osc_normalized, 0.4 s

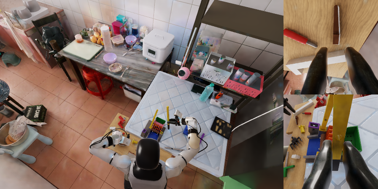R 348 -152 173, 19 83 -53, 88 -38 -28, 14. L 196 220 57, 1 9 -100, -98 17 1, 25. Camera -139 36 1199, 57 3 -82, 8 -100 2

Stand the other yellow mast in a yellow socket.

[-0.027, 0.052, -0.029, 0.405, 0.165, -0.129, 1.00, 0.000, 0.000, 0.000, 0.000, 0.000, 0.000, 0.38]
